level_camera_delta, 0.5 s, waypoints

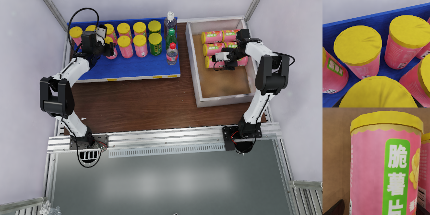R 336 991 610, -37 91 18, -8 -23 97, 80. L -297 875 661, 22 58 79, 96 0 -27, 68. Camera 1031, -1 95 32, 100 1 0

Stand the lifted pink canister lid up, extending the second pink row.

R496506505501501498481 L503509507501500500490
